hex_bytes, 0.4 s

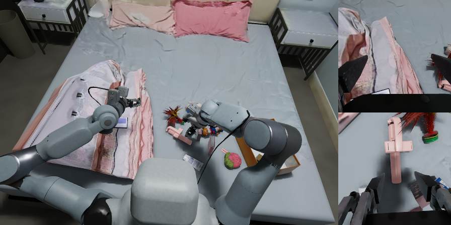R 130 1016 559, -23 96 15, 56 1 83, 55. L -179 829 664, 15 57 81, 98 1 -19, 101. Camera 1115, 2 83 56, 100 -2 0

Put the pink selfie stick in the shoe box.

8647E68D680080080074A800800800800800800000
